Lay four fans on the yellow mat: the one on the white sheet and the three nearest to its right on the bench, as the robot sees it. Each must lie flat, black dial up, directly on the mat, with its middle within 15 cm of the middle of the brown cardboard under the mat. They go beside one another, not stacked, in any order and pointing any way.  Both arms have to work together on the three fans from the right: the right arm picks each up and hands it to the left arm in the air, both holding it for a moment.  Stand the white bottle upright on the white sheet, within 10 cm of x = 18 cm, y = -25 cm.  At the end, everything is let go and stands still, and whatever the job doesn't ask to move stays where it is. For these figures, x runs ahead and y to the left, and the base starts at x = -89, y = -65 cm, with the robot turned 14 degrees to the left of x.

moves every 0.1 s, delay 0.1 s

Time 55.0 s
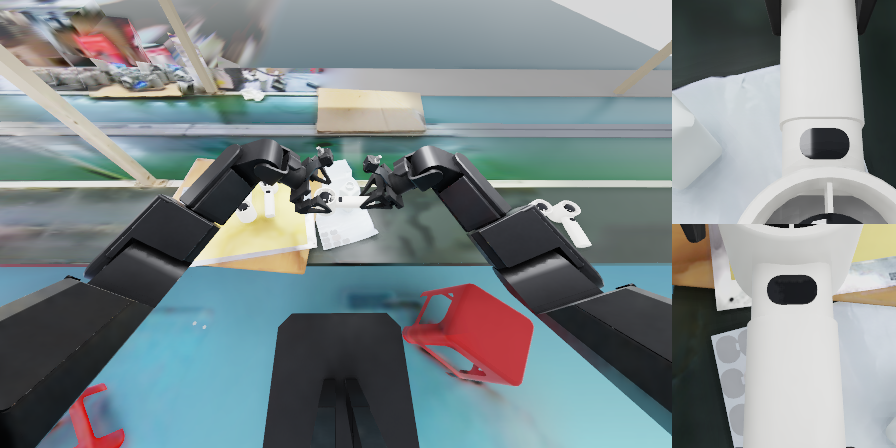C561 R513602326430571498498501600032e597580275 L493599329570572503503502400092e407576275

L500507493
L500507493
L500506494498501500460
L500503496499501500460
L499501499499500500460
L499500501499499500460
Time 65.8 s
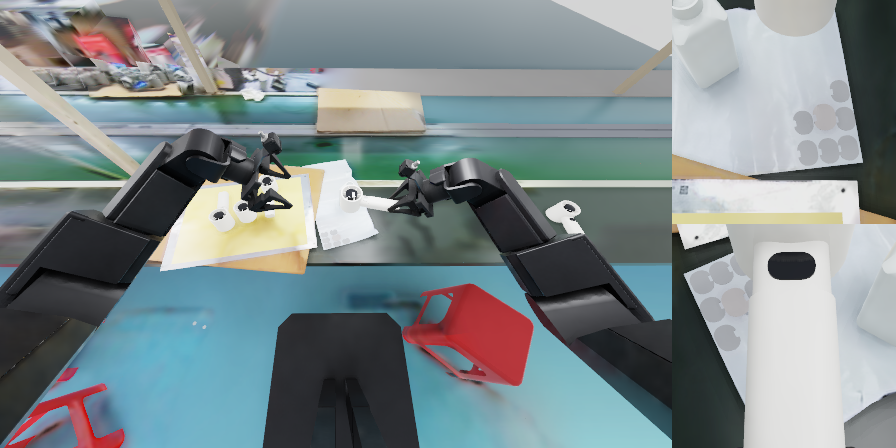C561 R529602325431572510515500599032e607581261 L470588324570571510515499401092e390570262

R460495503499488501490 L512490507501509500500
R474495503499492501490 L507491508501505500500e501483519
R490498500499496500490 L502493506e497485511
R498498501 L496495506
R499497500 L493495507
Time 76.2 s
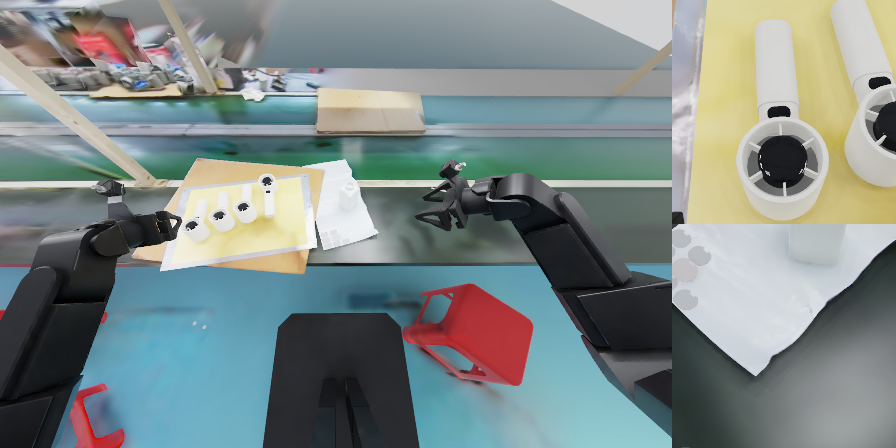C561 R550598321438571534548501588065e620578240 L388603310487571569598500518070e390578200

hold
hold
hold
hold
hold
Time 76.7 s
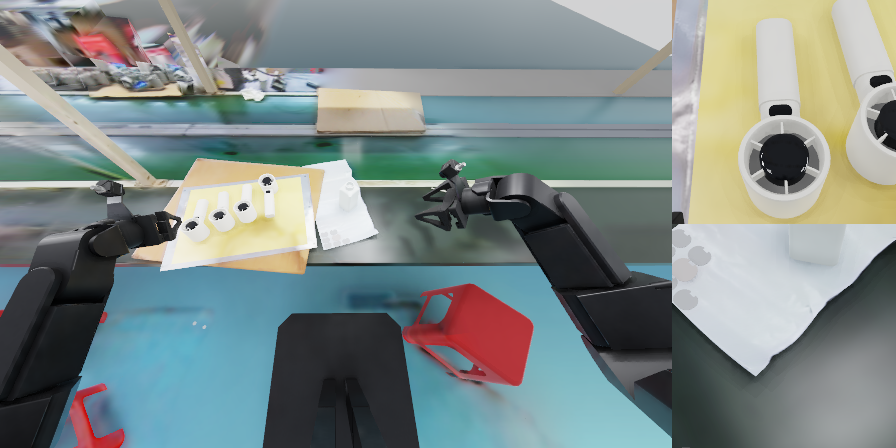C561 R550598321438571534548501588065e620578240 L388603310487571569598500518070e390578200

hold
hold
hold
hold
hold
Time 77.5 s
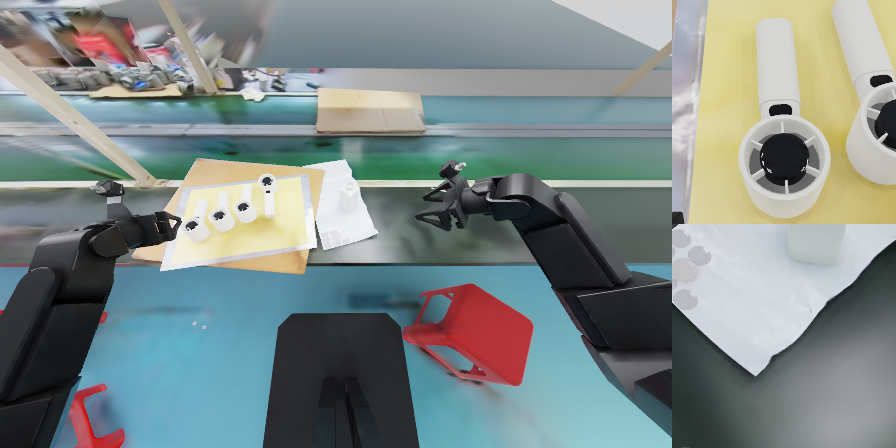C561 R550598321438571534548501588065e620578240 L388603310487571569598500518070e390578200

done
